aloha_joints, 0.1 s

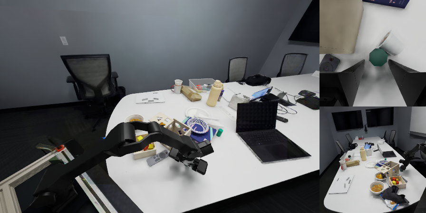R joints -38 150 106 -31 -15 -42, 442 -291 36, 35 4 -94, 11 -99 0, 56. Camera 88 -341 643, 67 46 -59, 59 -81 3
[-0.663, 2.620, 1.859, -0.548, -0.255, -0.740, 0.65]

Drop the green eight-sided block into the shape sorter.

[-0.659, 2.645, 1.876, -0.540, -0.253, -0.735, 0.26]
